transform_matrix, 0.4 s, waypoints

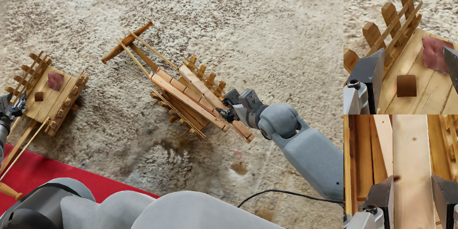R 468 30 200, 23 50 -83, 91 -42 -1, 30. L 218 716 212, 76 39 -53, 45 -89 0, 46. Camera 97 59 1196, 26 12 -96, 40 -92 0
right matrix: 0.356 0.906 0.228 0.468 0.754 -0.423 0.502 0.030 0.552 -0.007 -0.834 0.200; gripper: 0.030
left matrix: 0.469 0.452 0.758 0.218 0.237 -0.892 0.385 0.716 0.851 -0.001 -0.526 0.212; gripper: 0.046

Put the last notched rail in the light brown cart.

right matrix: 0.204 0.971 0.125 0.491 0.814 -0.239 0.530 0.123 0.544 -0.006 -0.839 0.166; gripper: 0.000
left matrix: 0.469 0.452 0.759 0.218 0.237 -0.892 0.385 0.716 0.851 -0.001 -0.525 0.212; gripper: 0.047
